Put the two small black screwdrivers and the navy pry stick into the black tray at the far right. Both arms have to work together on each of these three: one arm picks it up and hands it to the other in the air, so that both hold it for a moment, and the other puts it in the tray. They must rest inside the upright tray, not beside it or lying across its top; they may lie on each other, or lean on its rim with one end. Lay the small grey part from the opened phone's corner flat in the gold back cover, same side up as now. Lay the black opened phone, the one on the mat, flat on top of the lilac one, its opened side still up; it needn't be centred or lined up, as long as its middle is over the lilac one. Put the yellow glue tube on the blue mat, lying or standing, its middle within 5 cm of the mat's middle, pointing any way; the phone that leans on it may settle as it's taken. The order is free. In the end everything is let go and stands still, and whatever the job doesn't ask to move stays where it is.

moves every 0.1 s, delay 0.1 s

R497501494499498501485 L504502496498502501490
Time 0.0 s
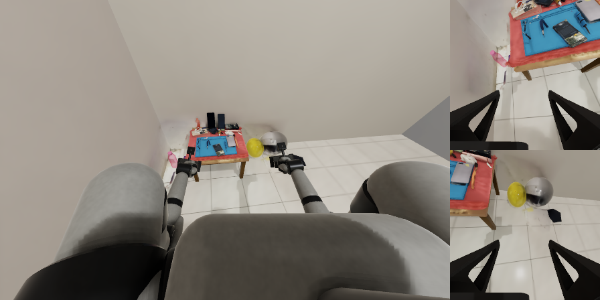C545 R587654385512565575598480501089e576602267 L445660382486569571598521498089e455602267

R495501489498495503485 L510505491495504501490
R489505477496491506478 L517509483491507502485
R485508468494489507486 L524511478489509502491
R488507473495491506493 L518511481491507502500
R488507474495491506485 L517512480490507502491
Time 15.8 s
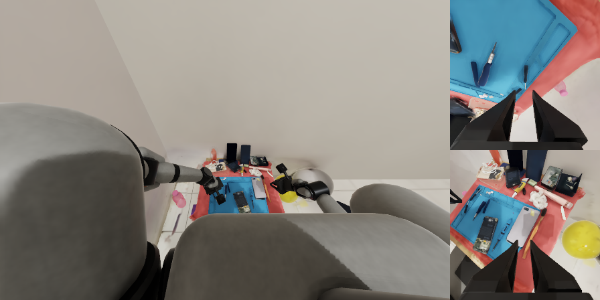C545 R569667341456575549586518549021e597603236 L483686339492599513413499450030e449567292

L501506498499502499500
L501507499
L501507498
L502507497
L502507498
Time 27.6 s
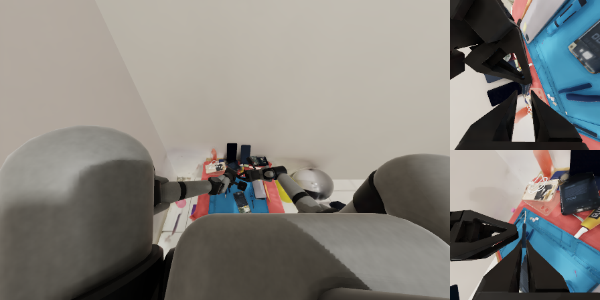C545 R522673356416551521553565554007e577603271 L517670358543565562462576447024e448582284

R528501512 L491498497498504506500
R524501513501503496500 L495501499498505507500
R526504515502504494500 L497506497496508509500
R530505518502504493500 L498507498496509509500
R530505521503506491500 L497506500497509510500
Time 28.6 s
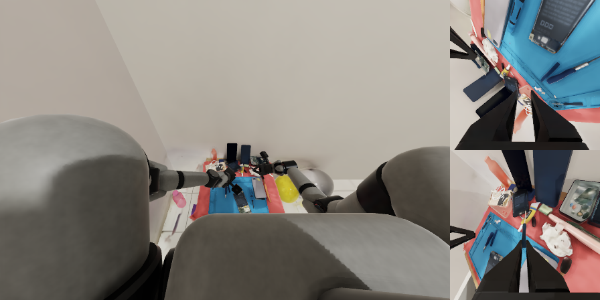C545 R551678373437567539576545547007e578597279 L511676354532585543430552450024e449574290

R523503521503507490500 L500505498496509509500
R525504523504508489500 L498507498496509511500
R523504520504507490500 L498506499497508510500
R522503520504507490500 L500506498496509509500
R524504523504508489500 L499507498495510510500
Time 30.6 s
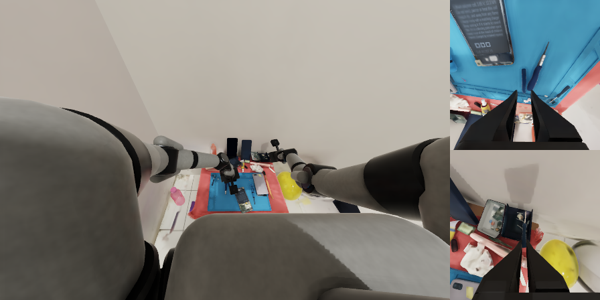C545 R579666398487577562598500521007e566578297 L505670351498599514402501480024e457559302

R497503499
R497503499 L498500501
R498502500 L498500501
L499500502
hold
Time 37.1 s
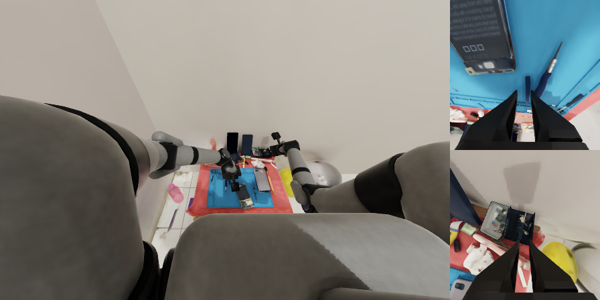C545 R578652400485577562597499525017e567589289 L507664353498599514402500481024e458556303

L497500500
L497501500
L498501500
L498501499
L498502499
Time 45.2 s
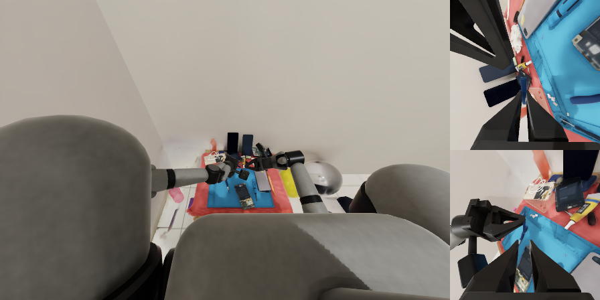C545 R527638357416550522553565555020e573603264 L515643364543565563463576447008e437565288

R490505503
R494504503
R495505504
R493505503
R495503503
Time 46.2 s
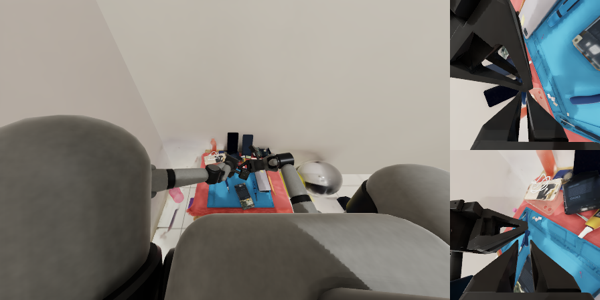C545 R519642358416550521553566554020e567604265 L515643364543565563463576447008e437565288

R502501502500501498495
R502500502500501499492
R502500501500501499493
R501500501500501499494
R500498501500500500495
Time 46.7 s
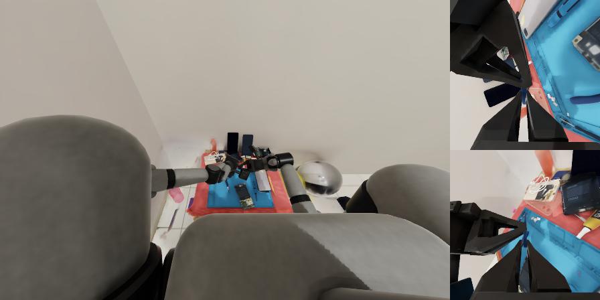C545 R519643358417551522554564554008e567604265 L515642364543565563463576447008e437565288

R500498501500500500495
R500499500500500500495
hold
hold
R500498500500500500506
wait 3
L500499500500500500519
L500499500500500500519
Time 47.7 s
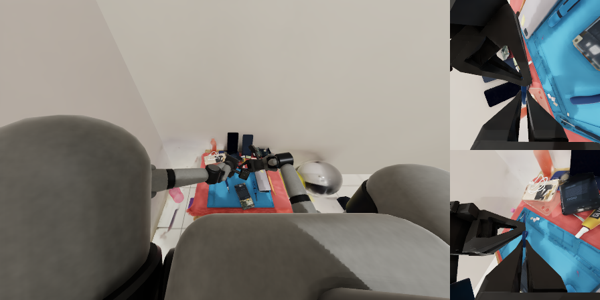C545 R519643358417552523555564554004e567604265 L515642364543565563463576447011e437565288

L500499500500500500512
hold
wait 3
L500498499
L499498498
R502499501 L495493494
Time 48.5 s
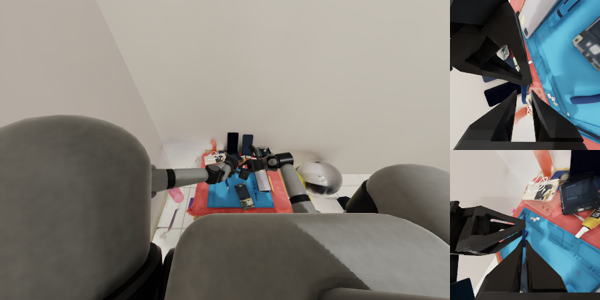C545 R519643358417552523555564554004e567604265 L515642364543564563463576447026e436564288

R504499502 L491489490500501501500
R517500507 L487492489499504504500
R531500513 L483495491498507507500
R526501511 L489497495498505505500
R521501512502502496500 L492500498499506505500
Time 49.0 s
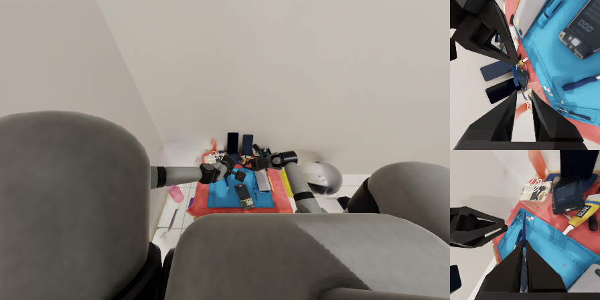C545 R527643361418552523555564554004e570602267 L510639361542568560457574448026e432559287

R523502515503503495500 L493505497498510507500
R529505517502505494500 L491506498498510509500
R534507520503507490500 L487506500498510510500
R531509522504508488500 L489507498497512510500
R525507519504507489500 L489506499498509508500
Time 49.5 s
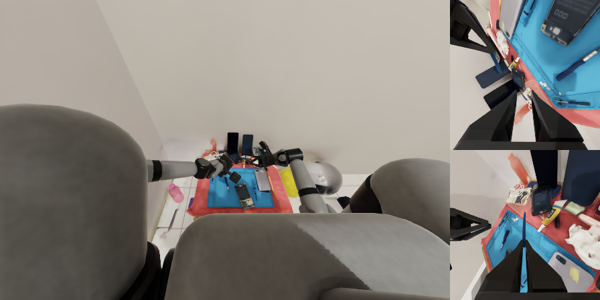C545 R538645369425558531565556552004e572600270 L506641360542575551440565454026e431554289

R526507520504508489500 L490506499498509508500
R528507523504509488500 L490508497497511510500
R526506520503508490500 L491506498497510509500
R524505520504507490500 L493504499498510508500
R528507523505508488500 L492506498498512509500
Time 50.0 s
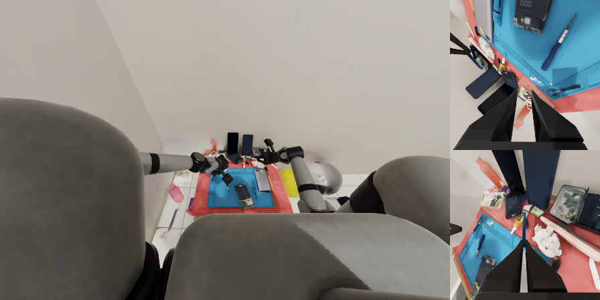C545 R551648378442569544580539546004e571599274 L500645360538583542424553462026e432550291

R526506519504508489500 L492507498497510508500
R525505519504508490500 L492506499497509509500
R527506522505508488500 L492506498498511510500
R525506519504508489500 L493505498498510508500
R524505520504508490500 L491506498497511509500
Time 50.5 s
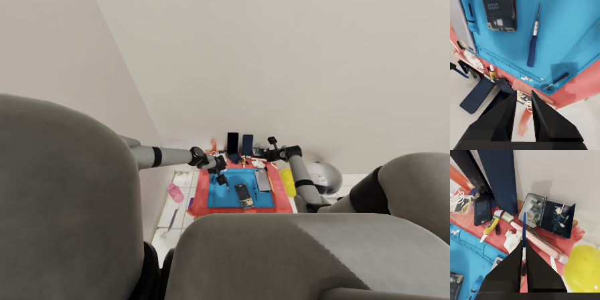C545 R564652388462574556591519537004e569597278 L495648360531589533412540475026e435548293

R526505521504508489500 L490507498497512510500
R522503516503506491500 L493505499498509508500
R515501513503504494500 L492506498497510509500
R514501512502504494500 L488509497496514512500
R510501506501503496500 L487509499497515512500
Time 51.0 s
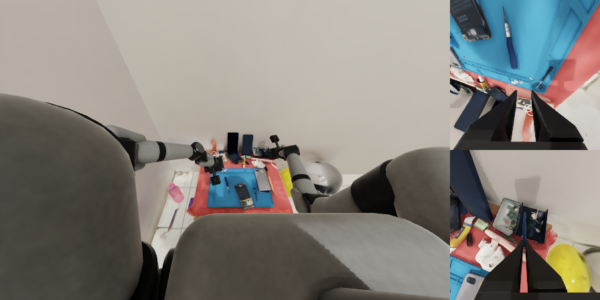C545 R573655396479575563596503528004e567593284 L489652359521595523403524490026e439547297

R504498503 L490507499498513510500
R503499501 L494505497498509507500
R503499501 L496504497498508506500
R503499501 L496503498498508506500
R502499501 L496503499498507505500
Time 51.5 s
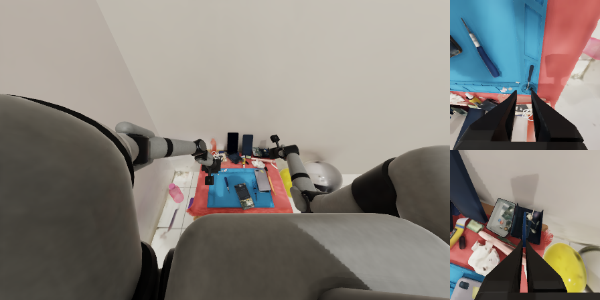C545 R575655397481575563596501527004e566592285 L483656359509598518401508507026e445547300

L496503499498507505500
L498502498498504503500
L499501498498504503500
L497502498498505504500
L498501499499504502500
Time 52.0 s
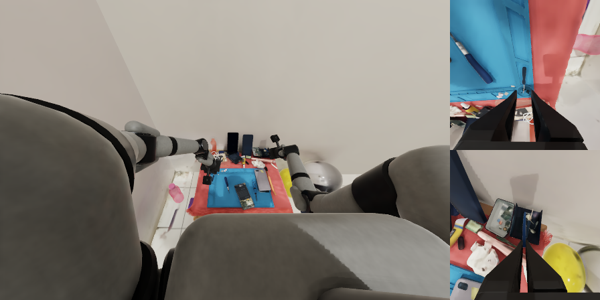C545 R575655398482575564596501527004e566592285 L481657359503599515401501514026e448547301

L501499498
L501499497
L500500497
L500500498
L500500498
L501499498
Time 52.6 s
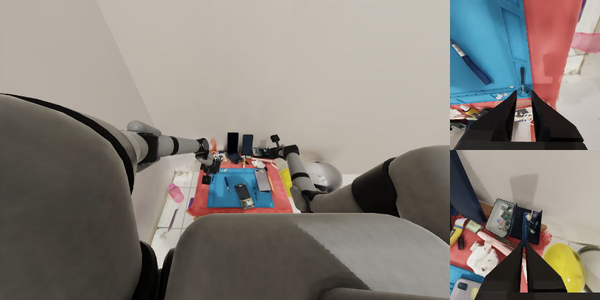C545 R575655398482575564596501527004e566592285 L481657359502599514401500516026e449548302

hold
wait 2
L501502500
L501505500
L502506500
L502508499500499500500
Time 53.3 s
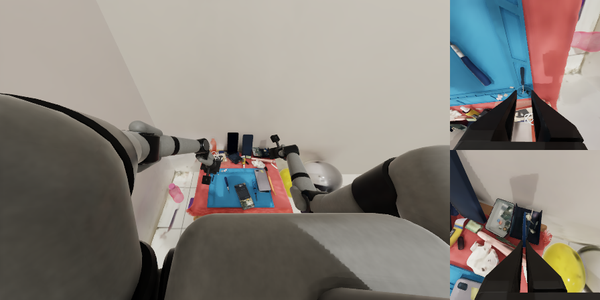C545 R575655398482575564596501527004e566592285 L481658359502599514402499518026e450548302

L503508500
L502506502
L503505503501498499500
L503506502
L502507502
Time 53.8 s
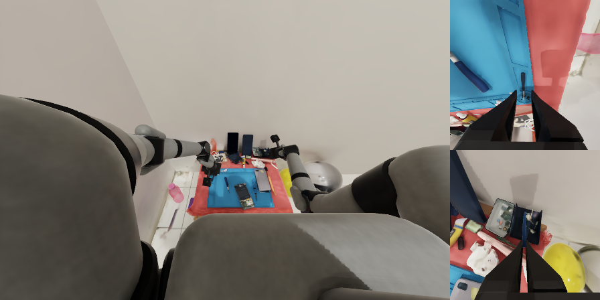C545 R575655398482575564596501527004e566592285 L481662359501599514402499517026e452551302

L501506502
L502505502
L502504502
L502503502
L501501502
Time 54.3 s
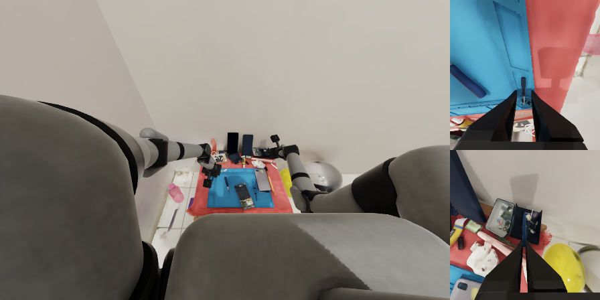C545 R575655398482575564596501527004e566592285 L481665359501599514401499517026e453553302

L501501502
L501501502
L501502502
L501502503
L501501503
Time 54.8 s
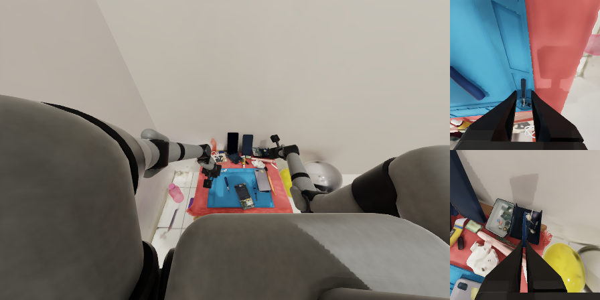C545 R575655398482575564596501527004e566592285 L481666359501599514401499517026e454553302

L501502502
L500500500500500500500
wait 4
L500499500
L500499500500500500495
L499499500500500500495
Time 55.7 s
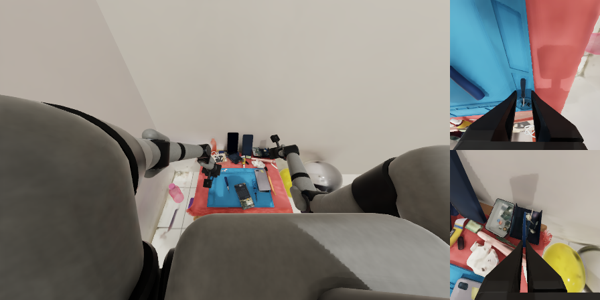C545 R575655398482575564596501527004e566592285 L481666359501599514401499517025e454554302

L499499500500500500492
L499499500500500500492
L500499500500500500492
L500499500500500500494
L500499500500500500495
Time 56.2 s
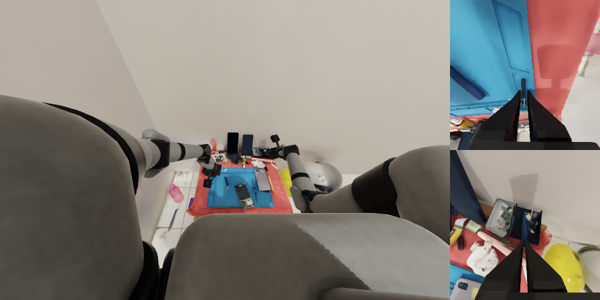C545 R575655398482575564596501527004e566592285 L482666359502599514402499517010e454554302

L500499500500500500495
L500499500500500500495
L500499501500500500495
L500499501500500500495
L500499500500500500506
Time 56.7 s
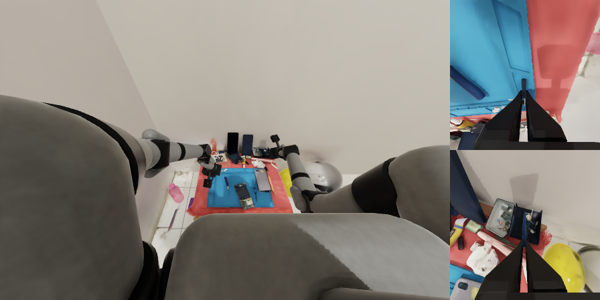C545 R575655398482575564596501527004e566592286 L482666359502599514402499517006e454553302

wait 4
R500502502 L500493500
R499504504 L500488500
R499508509 L501479501501498499500
R499510514500501499500 L500474502501496498500
R498509514 L503478504502492494500
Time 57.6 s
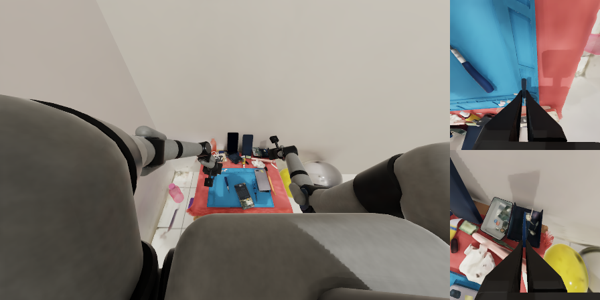C545 R576659399482575563597501526004e566589290 L484661358504599513401502516006e451551302

R495505513 L506483506504488492500
R497503508500500500514 L511489504504486490500
R500505505501500500505 L512493505504485488500
R500505501500500500507e499491509 L512494505504484488500
R498501502 L513495502503484488500
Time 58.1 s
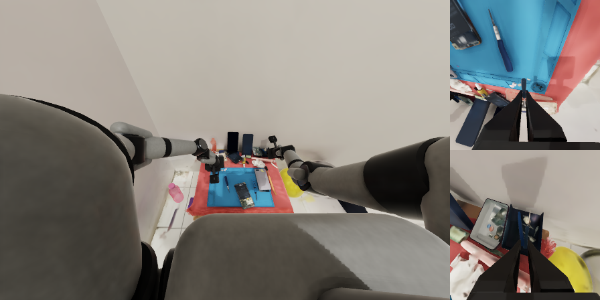C545 R575661403483575564597500525012e565577300 L491651360518596522402520495006e442547298

R499502500 L514496502503485487500
R499503499 L514495503503485487500
R500498497 L514495503503485487500
R501493495 L516494502504485487500
R504486487499500501500 L516494502504484487500
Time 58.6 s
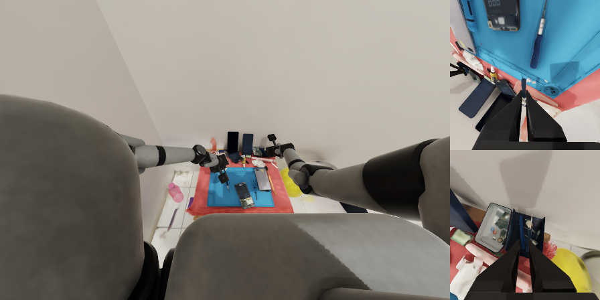C545 R573656407482574564596500527015e566579299 L499646363532588534414542472006e437549295

R507486477497500502500 L515494502503484487500
R491486474497496506500 L514494503503486487500
R480489472496493509500 L514495502503487488500
R483495479497494507500 L509498501502490492500
R482498479497494507500 L508498500501491492500
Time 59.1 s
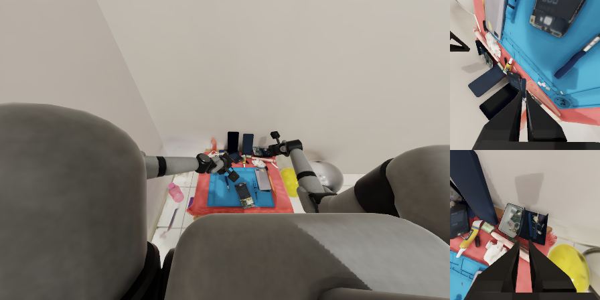C545 R571647398475575561595507530015e572591285 L507643364540578548434561456006e434554292

R475497475495493510500 L509495503502490491500
R471496474496492511500 L510495503503490491500
R473496474496492511500 L511497501502490492500
R472497472495492511500 L512497501502490491500
R472496474495492511500 L513495502502491491500
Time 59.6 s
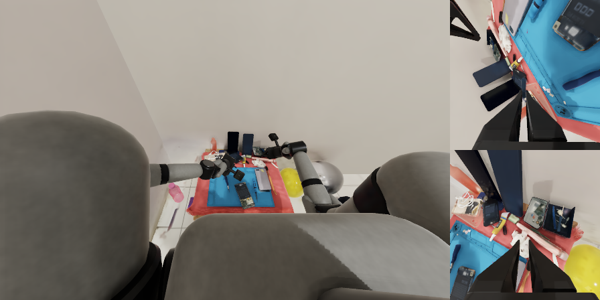C545 R560643387456573553589524539015e576595278 L511641365542570558451571449006e434560290

R471495474496492511505 L510496501502493493500
R472494473496492511505 L507497501501495495500
R472495473495492511500 L505498501501496497500
R472495473495492511500 L503498502501498498500
R471493473496491511500 L503499501
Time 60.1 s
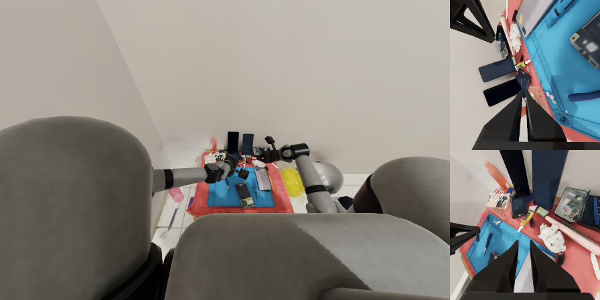C545 R547639375438567541577543547020e578597272 L515640366542565563462576447006e436564288

R472494474496492511500
R476496476496493510500
R479496479496494508500
R482496482497494507500
R484496486498495506500
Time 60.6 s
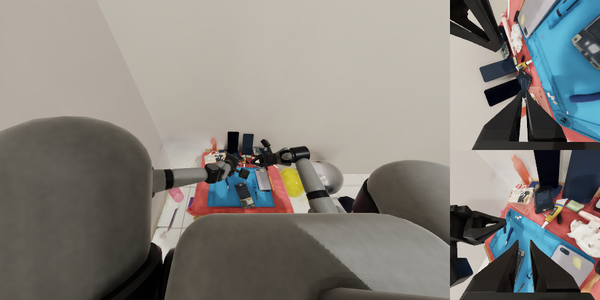C545 R536636365425558530564556552020e579599268 L515639366542565564463576447006e436564288

R487498488498496505500
R489498490498497504500
R491499491499497504500
R490498491499497504500
R490498490499497504500
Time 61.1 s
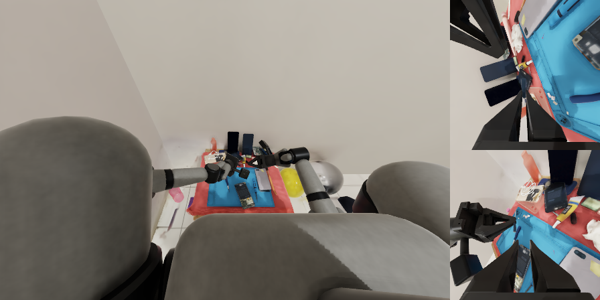C545 R533635361420555526559561553020e579599267 L515639366542564564463576447006e436564289

R490497491499497504500
R491498491498497503500
R493499493499498502500
R494499495
R496500496
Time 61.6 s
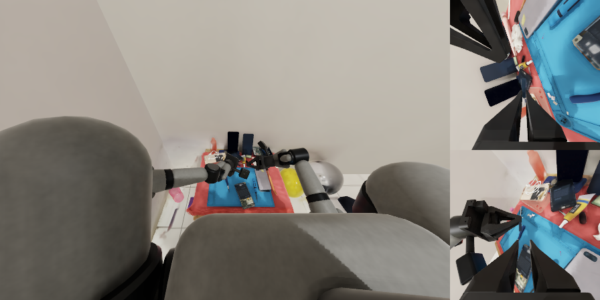C545 R530634359418553524556563554020e579600266 L515639366542564564463576447006e436564289

R496500496
R496499497
R497500497
R498501498
hold
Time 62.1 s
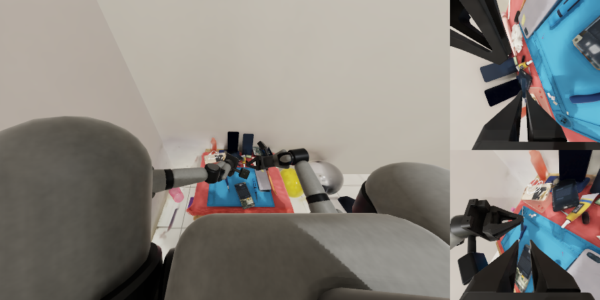C545 R530634358418552523555563554020e579600266 L515639366542564564463576447006e436564289

hold
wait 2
R497502500
R494503501
R489507503
R487509505
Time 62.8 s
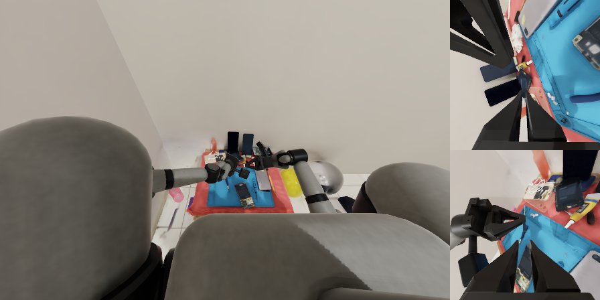C545 R527634358417551522554564555020e578600266 L515639366542564564463576447006e436564289

R492509505
R495507505500501499500
R495508505
R495507504
R497506505
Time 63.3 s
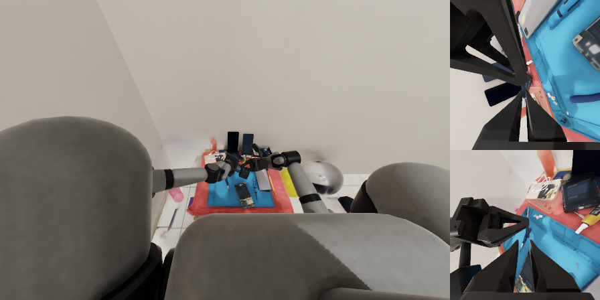C545 R521637358416550520552566555020e575601266 L515639366542564564463576447006e436564289

R497505506
R496506505
R496506505
R497505504
R500503503500501499495
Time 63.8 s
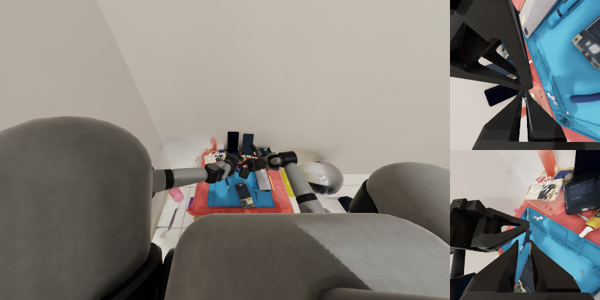C545 R519638359416550521552565554020e573601267 L515639366542565564463576447006e436564289

R501502503500501499495
R501502503500501499492
R501502503500501499493
R500501502500500500494
R500500502500500500495
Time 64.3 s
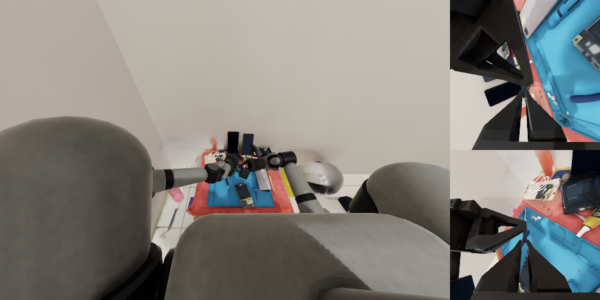C545 R520639359417551522554564554008e573601267 L515639366542564564463576447006e436564289

R499500501500500500495
R499500501500500500495
R499500500500500500495
R499500500500500500495
R499501500500500500506
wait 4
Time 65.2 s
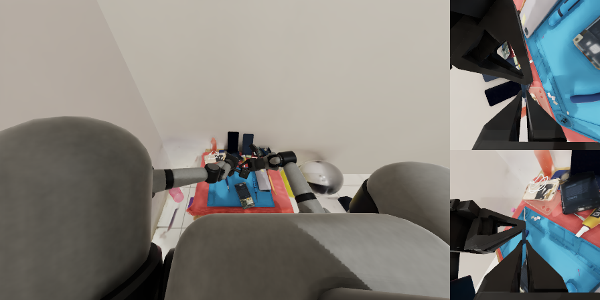C545 R520640360417552522554564554005e572601268 L515639366542564564463577447006e436564289

L500501500500500500521
L500501499500500500521
L500501500500500500512
R504502501
R504502500
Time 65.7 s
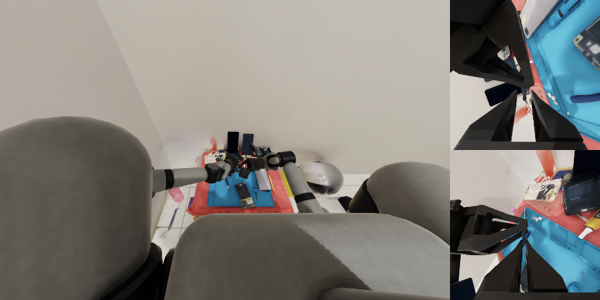C545 R519639359417551522554565554005e572601268 L515639366542564564463577447025e435564288

R502501500
R502501500 L499501499
R501502500 L499500498
R504501501 L496495494
R506502502 L491492489499500501500
R518501508 L490496487497502505500
R528501512 L492499489496504508500
R524503510 L496499494497503505500
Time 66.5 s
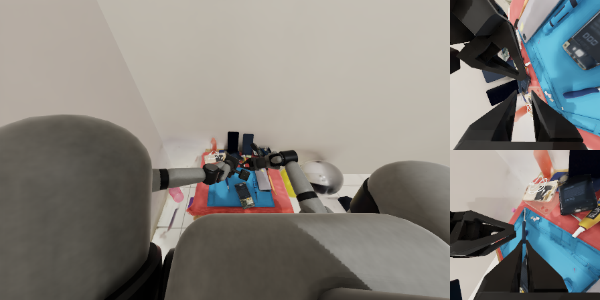C545 R523639361417551522554565554005e574600269 L515636361543567561460574446025e433561288

R521504511502502496500 L499503496497505506500
R523505514502503495500 L502509494494507509500
R528507516502504494500 L504509494494508509500
R532509520504507490500 L508507495495508509500
R529511522504508488500 L507509494494509510500
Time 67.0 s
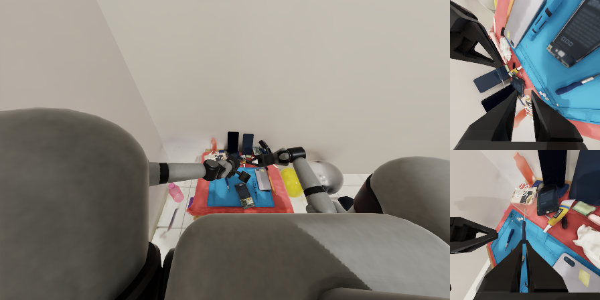C545 R536640368422556528561559553005e578597272 L516638358539577550446563444025e434557290

R523511518503507490500 L507508494494508508500
R523508519504507490500 L506507496495508508500
R526510522505509488500 L506510494494509510500
R523509519504508489500 L506509494495508509500
R522509518503507490500 L507507495495508508500
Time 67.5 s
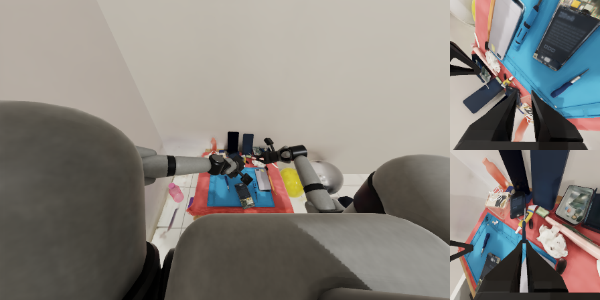C545 R549644378439567542577541548005e577596275 L519643355533588536430548447025e439555295

R526510522504508488500 L507510493493509510500
R524508519504507489500 L505508495494507509500
R522507518504507490500 L508507494495508508500
R526509521504508488500 L506510493494509510500
R523509518503507490500 L506509494494508509500
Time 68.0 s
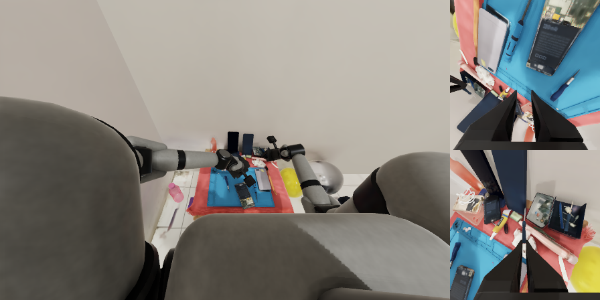C545 R561648388458573553589522540005e575595278 L522647352523595522417531453025e445554299

R518506516503506492500 L507506495495507507500
R517505515504506492500 L505506496496506507500
R515506512503505493500 L503506497496505506500
R512506509502504494500 L504504498497505505500
R510504507501503495500 L502503499498504504500
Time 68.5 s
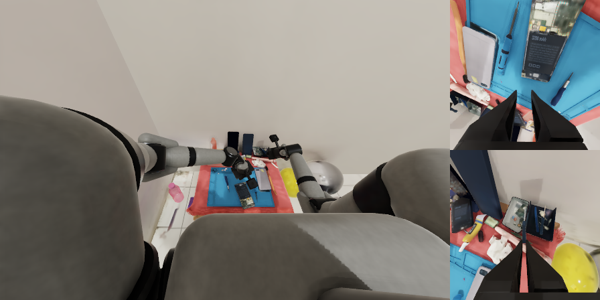C545 R570651395474575561595508531005e572593283 L525650349513599511410516460025e452555302

R508503506501502496500 L503503499497504505500
R508503506501502497500 L502505499496504506500
R508504505501503497500 L504504499497505505500
R507504505501503497500 L505504498497505505500
R504503504 L503503498498503504500
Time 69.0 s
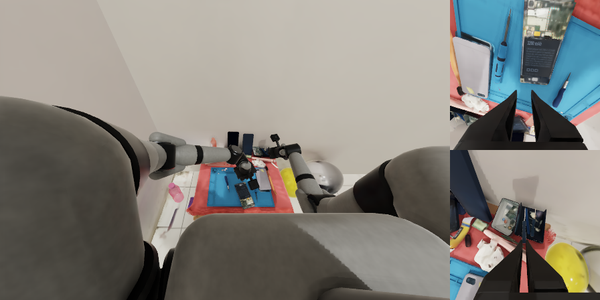C545 R573651398480575563596502528005e571592285 L526653347505600504406506466025e458555304

R502502502 L503502500498503503500
R502502501 L502504499497504504500
R501502500 L501503500498502503500
R501503500 L502501499
R501503500
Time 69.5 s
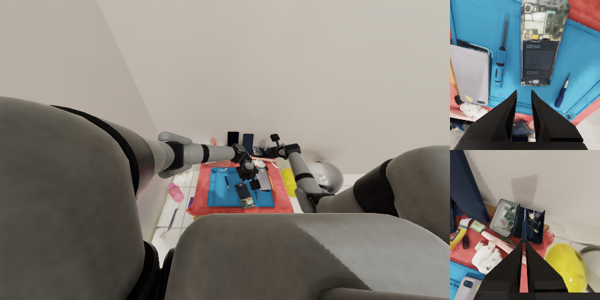C545 R574651399481575564596502527005e571591286 L528653346500600500404500471025e462556305

R501502500 L498501500
L498501501
L498502501
hold
L499502500
